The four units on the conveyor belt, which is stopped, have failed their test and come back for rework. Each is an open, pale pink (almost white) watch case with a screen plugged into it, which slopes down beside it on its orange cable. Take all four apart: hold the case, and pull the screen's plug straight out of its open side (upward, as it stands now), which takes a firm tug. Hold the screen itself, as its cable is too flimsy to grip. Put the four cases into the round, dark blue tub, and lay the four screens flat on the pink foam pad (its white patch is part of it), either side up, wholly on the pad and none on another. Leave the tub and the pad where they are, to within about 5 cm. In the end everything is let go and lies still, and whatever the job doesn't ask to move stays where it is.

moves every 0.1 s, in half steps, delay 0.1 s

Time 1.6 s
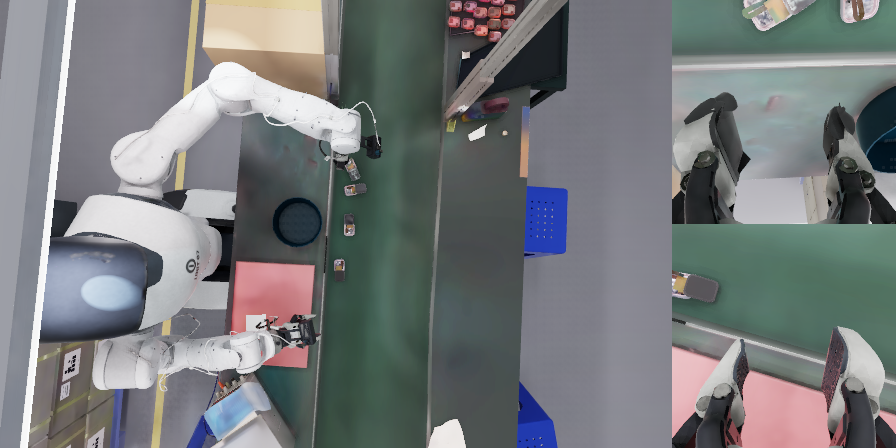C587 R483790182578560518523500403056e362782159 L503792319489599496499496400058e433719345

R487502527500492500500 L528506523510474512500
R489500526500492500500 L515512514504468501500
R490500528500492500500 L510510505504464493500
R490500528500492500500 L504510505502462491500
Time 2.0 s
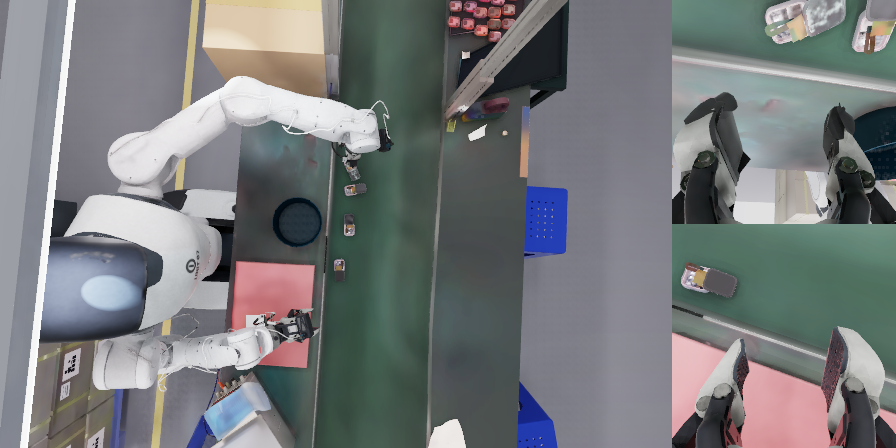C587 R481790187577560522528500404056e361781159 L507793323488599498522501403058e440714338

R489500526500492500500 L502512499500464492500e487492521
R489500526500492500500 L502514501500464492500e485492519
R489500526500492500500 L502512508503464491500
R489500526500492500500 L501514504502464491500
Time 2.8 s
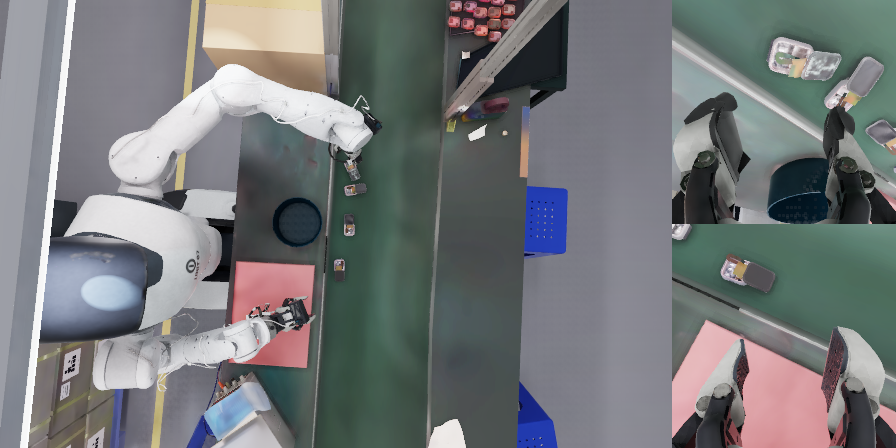C587 R477790198574560532539501408056e360781159 L509799321504600494572493431058e434713345

R489500526500492500500 L500514513505462490500
R489500526500492500500 L499516519508458491500e502444499
R489500526499492498500 L497516518506456492500e499466502
R489500526499494498500 L498516513505458490500
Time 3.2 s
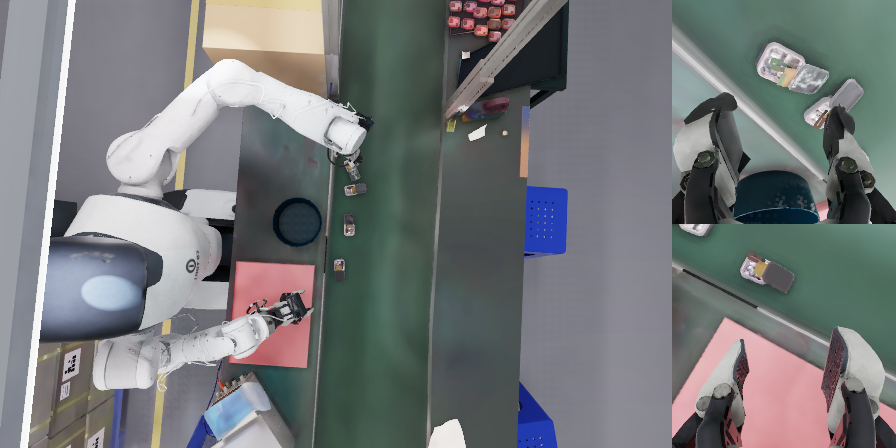C587 R475790203572559535543500410056e360781159 L510802322511599497586489451058e433708346

R489500526500492500500 L497516509503462491500
R490498528500492500500 L494518502500464494500
R489498526500492500500 L497518497498464494500e503498497
R490498528500492500500 L499518498496464501500e514492485
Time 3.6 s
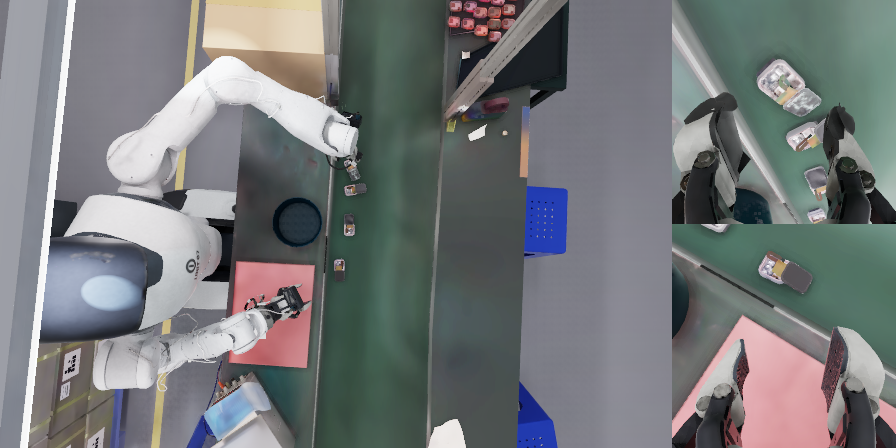C587 R473790208570560539548500412056e359781159 L510805323517598502596484478058e432709347

R491498526500494500500 L499516504498466509500
R493498525500494500500 L504514507498464509500
R493496525502492499500 L502518506497464509500
R494496523501494498500 L503516503494464508500
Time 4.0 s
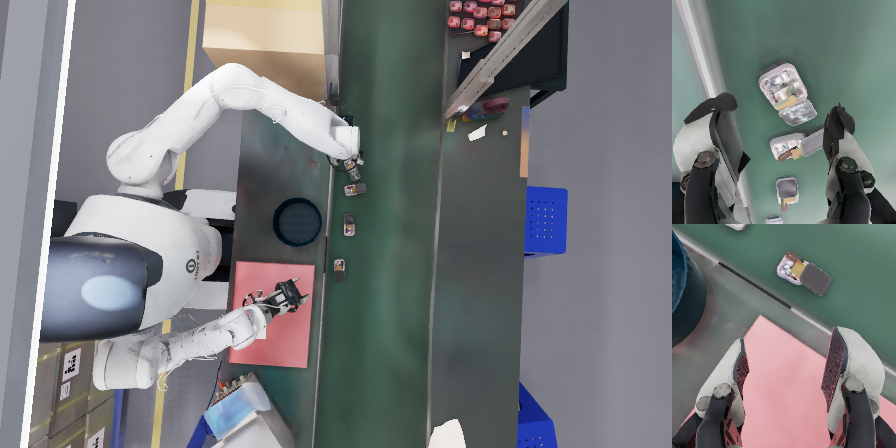C587 R471790214568559542553500415056e360781160 L509809323509600503599491508058e436710343

R495498518499496498500 L503514503496468507500
R495500512 L501510504499480504500
R497498509500496500500 L503510503499480502500
R497498511 L501512502495474506500e512502484
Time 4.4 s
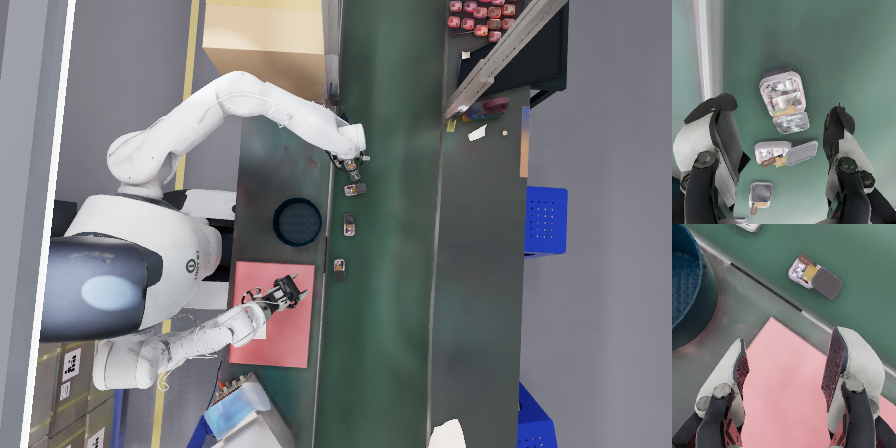C587 R470790216567559544554500416056e360782160 L509811324505600502597495523058e438711340

R497498511 L501512502495476506500e512506484
R495498512500498500500 L502508508499478504500
R495498512502496499500 L502510506498476507500
R498498509 L502508501499486504500
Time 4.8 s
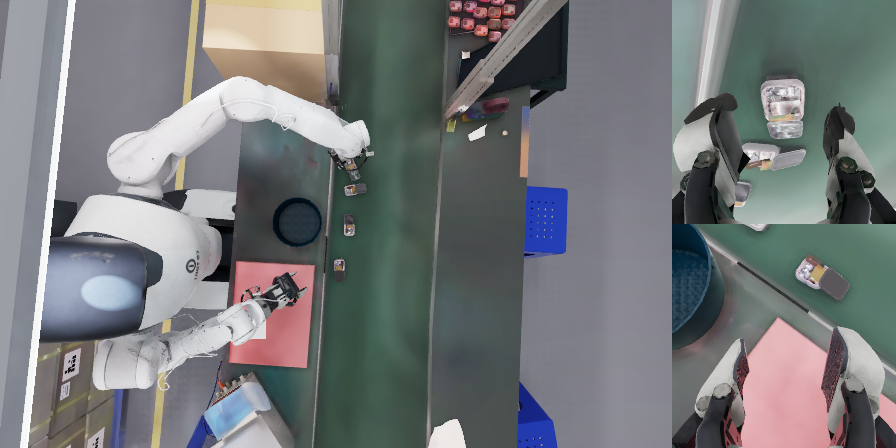C587 R469790218567559545556500417056e360782160 L509813324500600499591501540058e440712338

L502504501
Le494510506
Le494510506
hold
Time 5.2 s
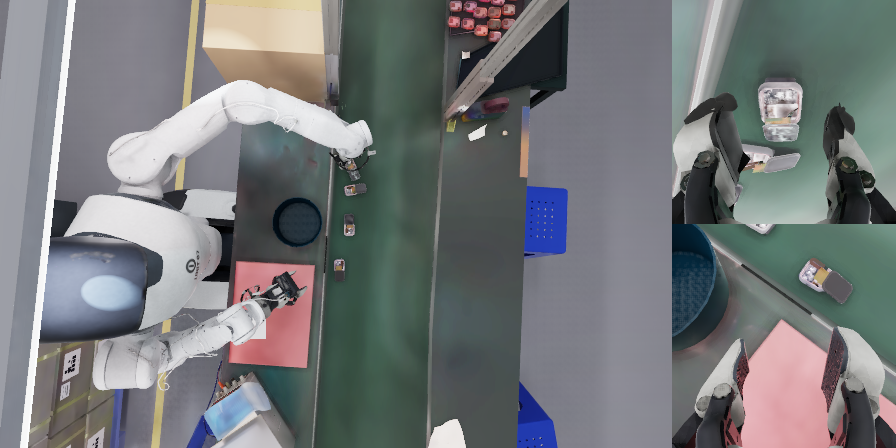C587 R469790218567559546556500417056e360782160 L510813324500600500591501542058e440714337

hold
hold
hold
hold
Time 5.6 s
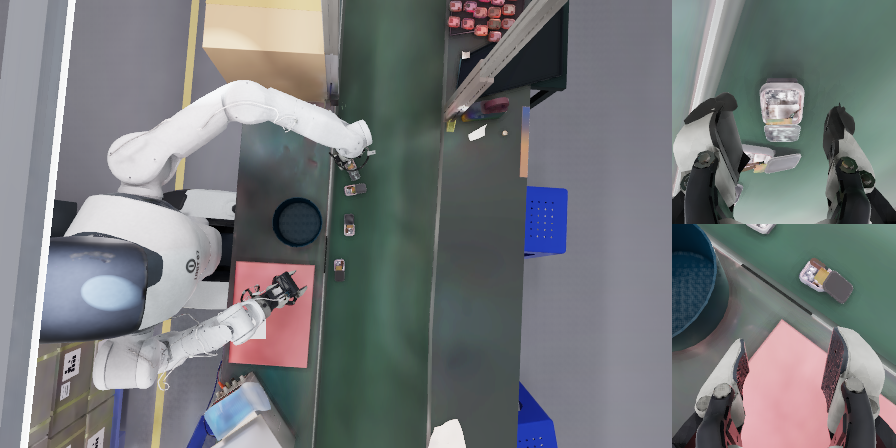C587 R469790218567559546556500417056e360782160 L510813324500600499591501542058e440714337

hold
hold
L498514501
L498526501
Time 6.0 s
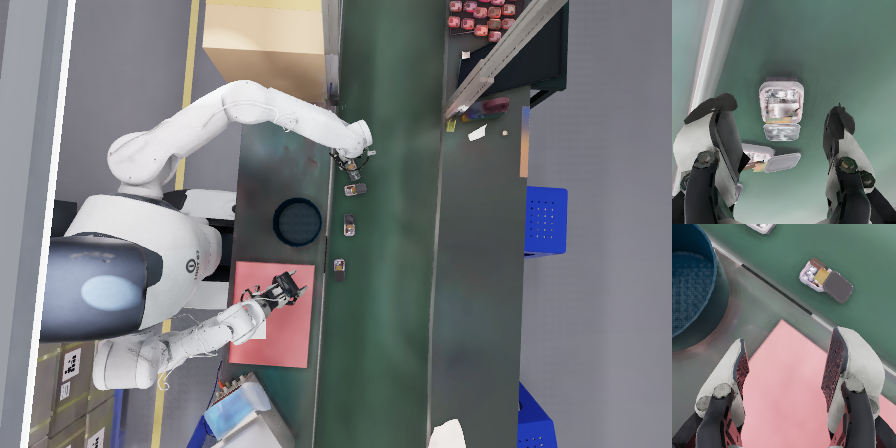C587 R469790218567559546556500417056e360782160 L509814324500600499591501542058e440715337

L498530499
L500520500
L500516500e496522501
L500514500e494524502
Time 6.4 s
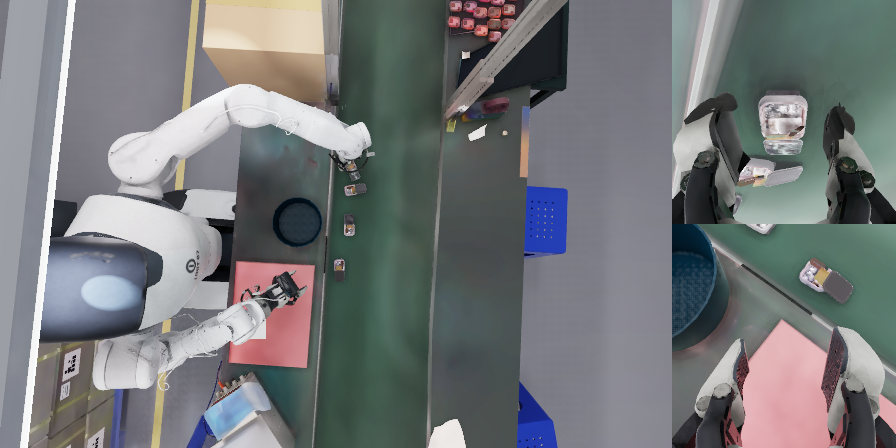C587 R469790218567559546556500417056e360782160 L509819324500600500591500542058e440718336

L499514496
L500512500
L501512498500502500500
L501512496
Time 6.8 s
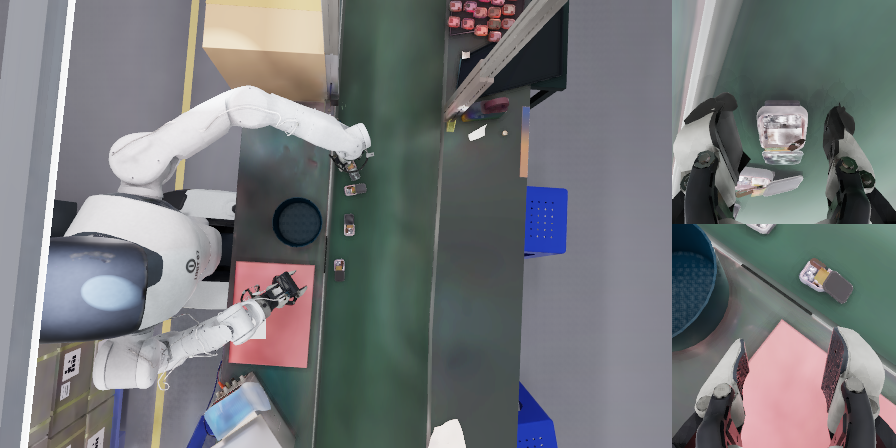C587 R469790218567559546556500417056e360782160 L509821324499600500591501541058e440721336

L499510498
L500506500500500500460
L500504500500500500460
L500502500500500500460
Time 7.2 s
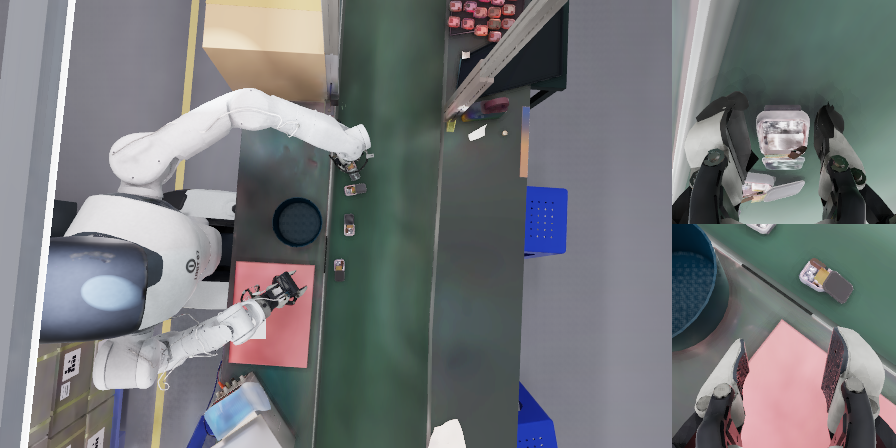C587 R469790218567559546556500417056e360782160 L509822324499600499591501541037e440722335

L500502500500500500464
L500500500500500500464
L500500500500500500464
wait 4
R501498504 L500472500501506498490
R503496510 L500442500503512495490
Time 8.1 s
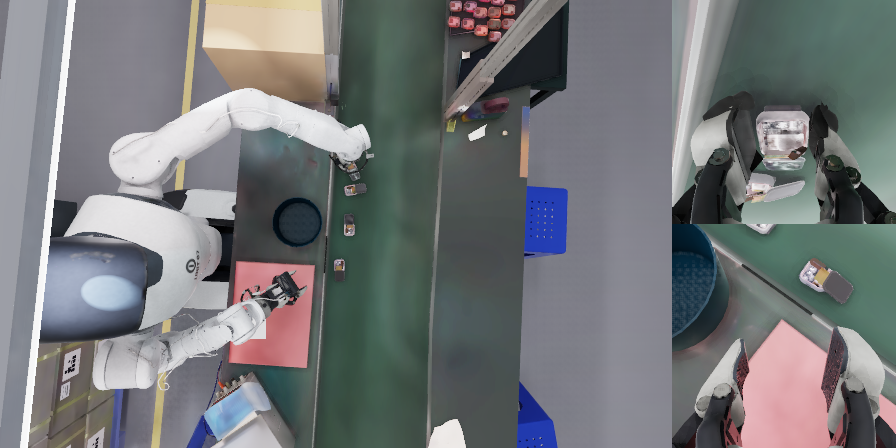C587 R469790219567559546557500417056e360782161 L509821324499600500592501540037e439720337

R503496511502498499500 L506422498501520489490
R506496513 L505422494502528487490
R505496509 L502442493502522491490
R503494511501498498500 L499450475500524492490
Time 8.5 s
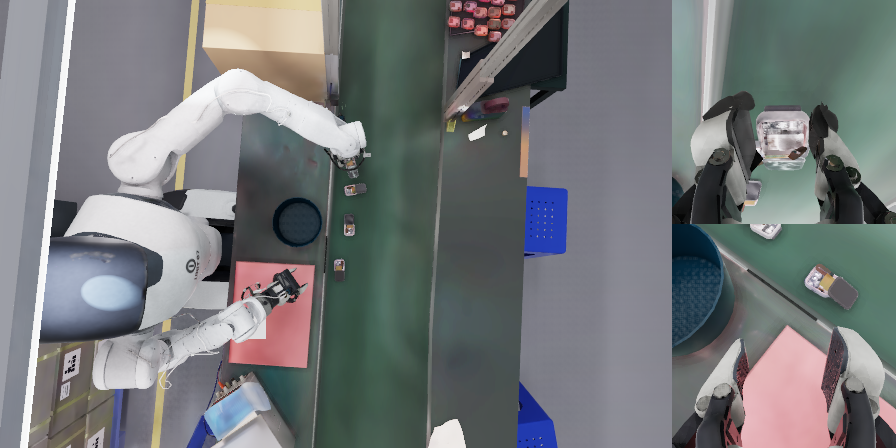C587 R470789221566558547557501418056e361782162 L509807324506600502597493525037e435713344

R504496513 L495448464502530491490
R505496515501498498500 L491458442502532493490
R507494517503498497500 L489474430501532496490
R506494513 L488486441499524498490
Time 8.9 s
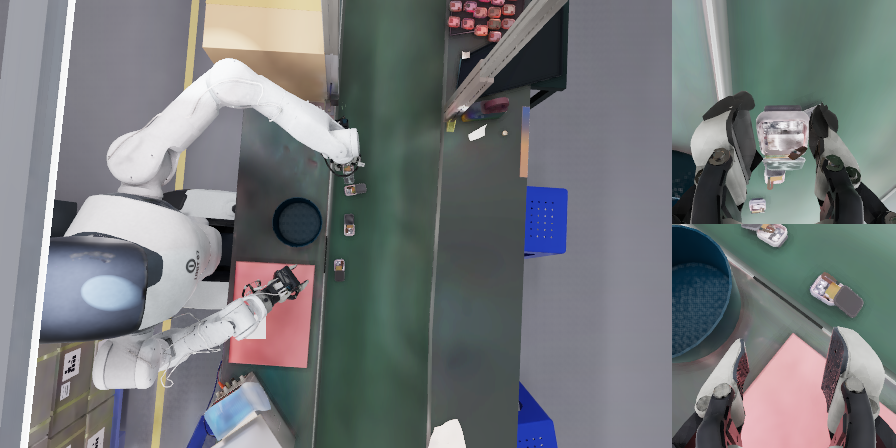C587 R471788224567556549559501419056e362783163 L507801315511599502599489503037e434709346

R504494513501498498500 L490488440499522498490
R505494515 L488490433501526498490
R504496513501498498500 L488490433499526498490
R507496515 L488490433499526498490
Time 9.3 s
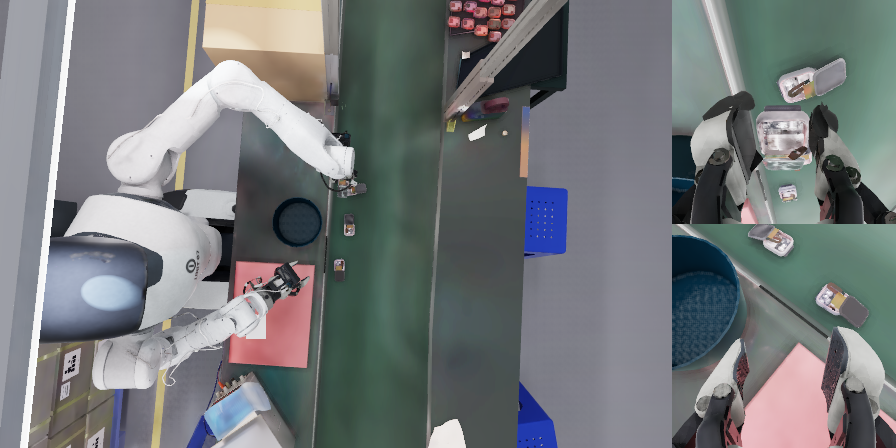C587 R472787227567555550560501420056e364783164 L504800301512599501598488484037e436708343

R507496515501498498500 L489490430501528498490
R505494515 L488490433499524498490e518480478
R504494513501498496500 L488490435500524500490e521476473
R507494515 L487490435502528501490
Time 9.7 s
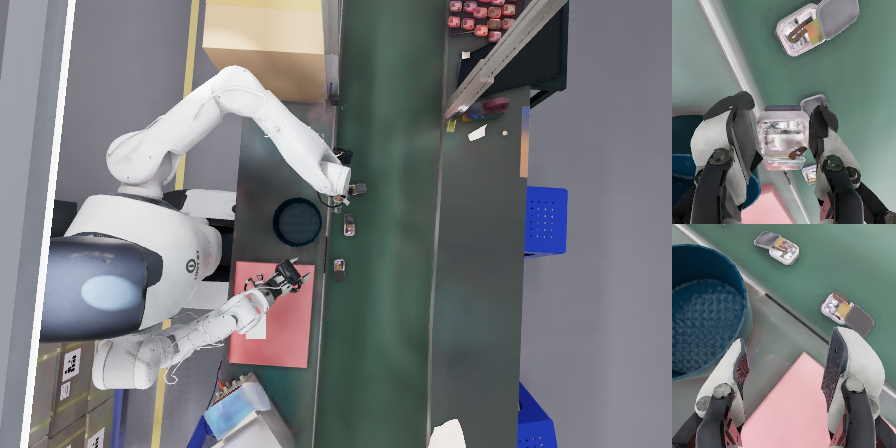C587 R472786230567553552561500421056e365783165 L501798290512599499594488469037e439707339

R506498513501498498500 L488492439501524502490
R506498513 L488492439501524502490
R508500512503498497500 L487490431501526504490e525476453
R508498512 L489492436501524504490e525470451
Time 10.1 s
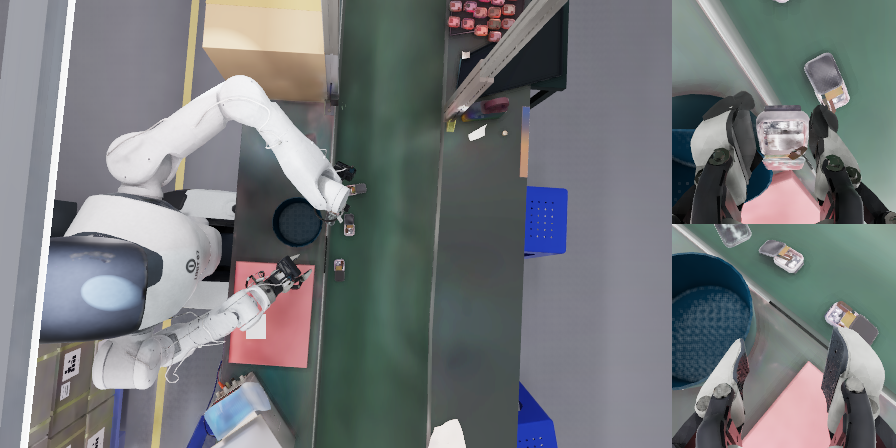C587 R474786233568551554562500421056e366784166 L497798274508600497586491450037e444704331

R507502508 L494490445505524503490
R509502510 L490492440504526505490
R509502508 L488492441502522506490
R506502506 L492490446503522503490
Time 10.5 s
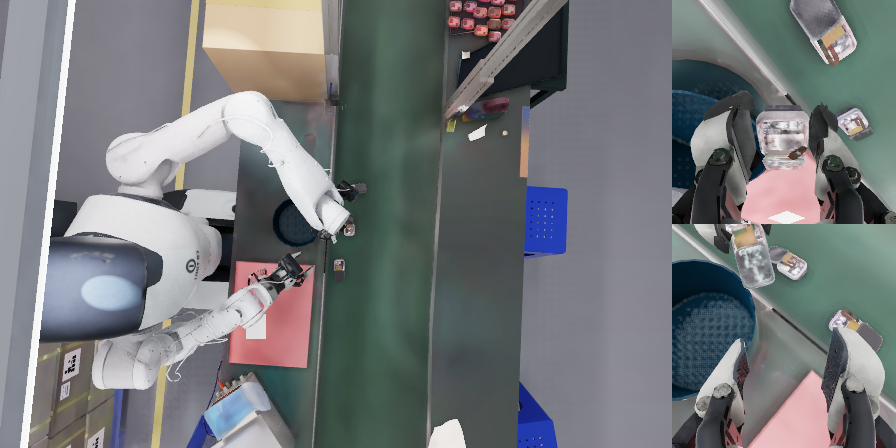C587 R475787235568550554562500422056e367784167 L494797262504600498576496436037e448698319

R508502506 L492490440503526503490
R507502504 L492492446503522503490e510458424
R507502504 L494492454505520503490e505464425
R507502504 L497492455505522503490
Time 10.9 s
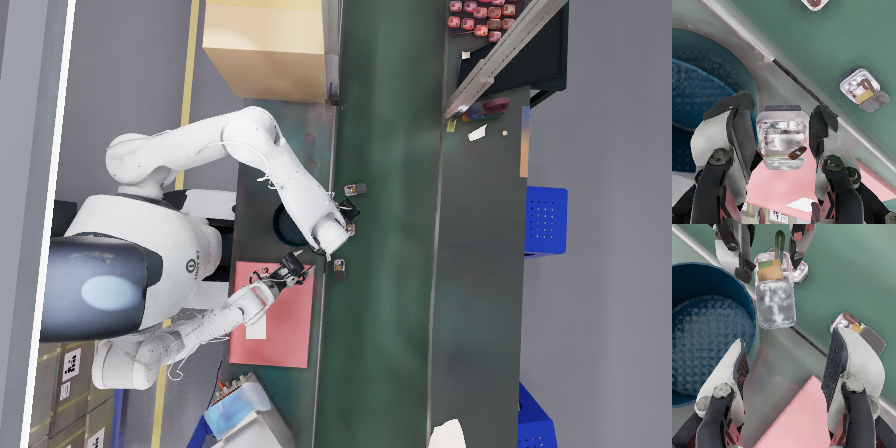C587 R476788236568550554562500422056e368784168 L492796252500600499566499425037e450693308

R505500503 L499494469502514501490
R516508510 L503496491
R524514516 L504496501e494470473
R518512511 L502496499e491464465
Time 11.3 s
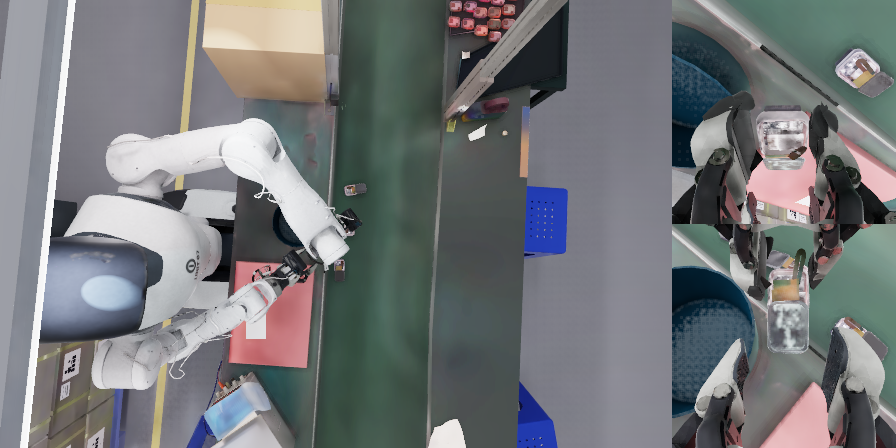C587 R479790238568550554562500422056e370784169 L491796248498600499562501421037e450689300

R516508510 L508494506
R516508512 L504496505
R516508512 L499500496e491476471
R513506509 Le490470459
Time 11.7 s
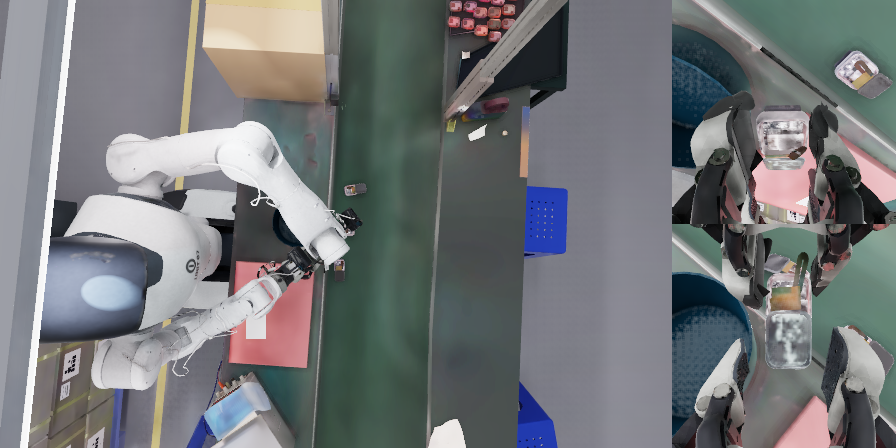C587 R482792240568550554562500422056e373784171 L491796248498600499562500421037e449686297

R510506505 L506496505
R510504505 L505496503
R510504505
R510504505 Le488474460
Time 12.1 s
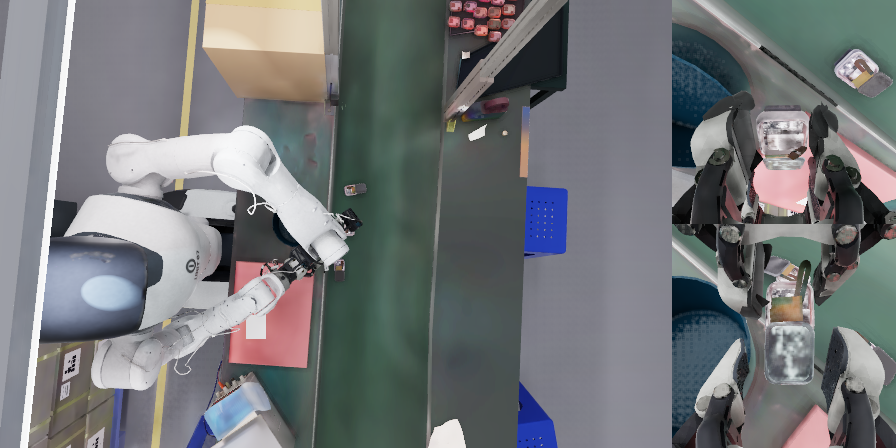C587 R484793242568550554562500422056e374784172 L491795248499600500562501421037e448683293

R510504505 Le486472454
R507502502 L506496506
hold
hold
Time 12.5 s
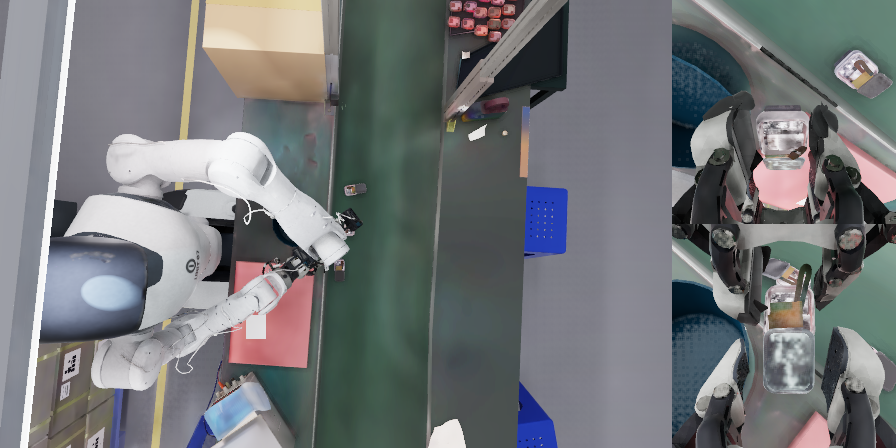C587 R484794242567550554562500422056e375784173 L492795248499600501562501421037e447681289

hold
hold
hold
hold
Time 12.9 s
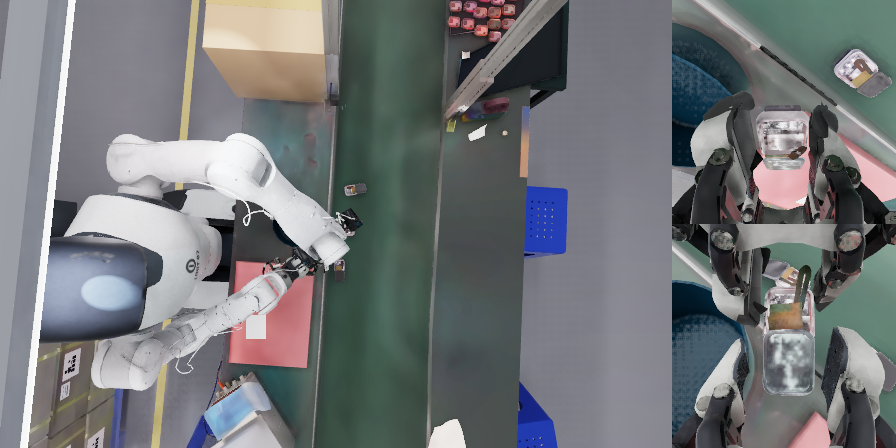C587 R485793242568550554562500422056e375784173 L492795248499600500562501421037e447681289

hold
hold
hold
R497500497500500500493
R496498495500500500493
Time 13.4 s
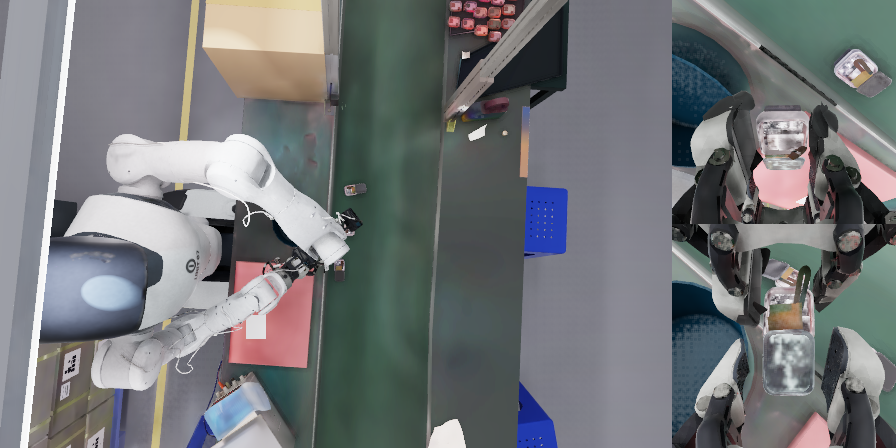C587 R485793242568550554562500422054e375784173 L492795248499600500562501421037e447681288

R496498495500500500460
R497502497498500501460
R497504497499500502462
R498502499501500502464
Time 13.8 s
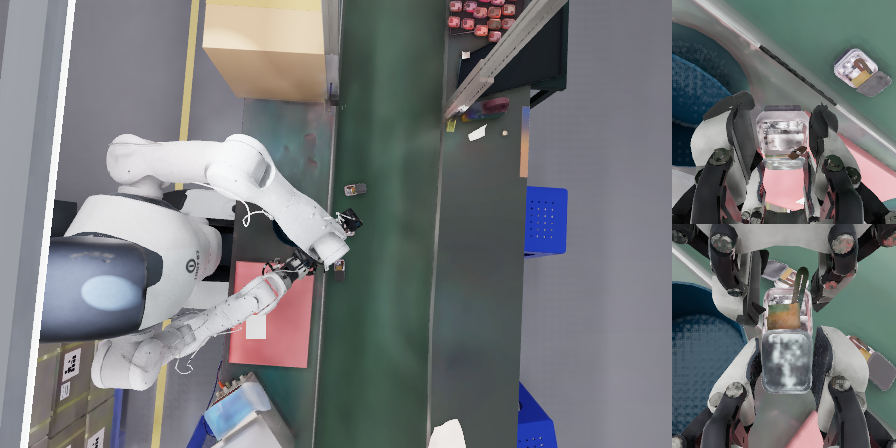C587 R484793242568550554562500421037e375784172 L492795248499600500562501421037e447681288

R498502499500500500464
R499502498500500500464
R502496499
R503490503
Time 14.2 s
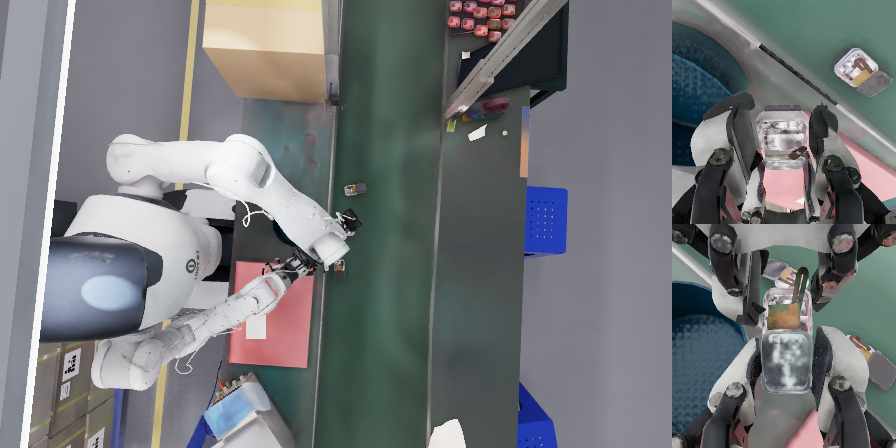C587 R484793242567551554562501422037e375784173 L492795248499600500562501421037e447681288

R506484505
R507478504
R506472505
R504470505
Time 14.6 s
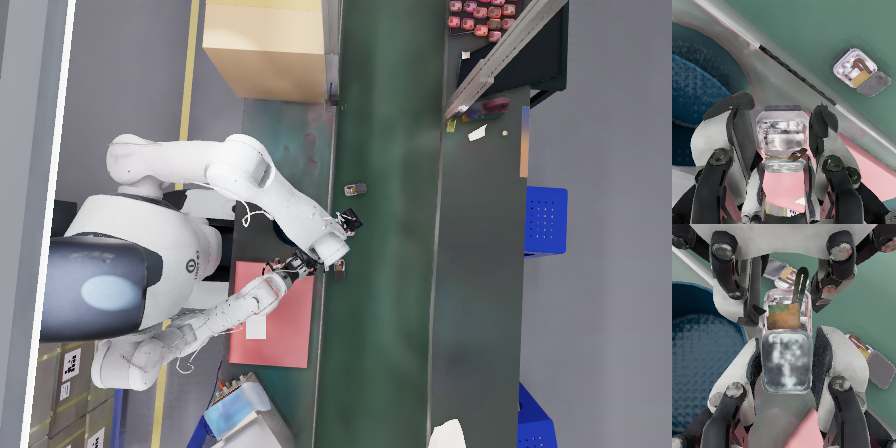C587 R485791242567551553562500421037e376784173 L492795248500600500561500421037e447680288

R503480503
R503488503
R503492503
R501494504
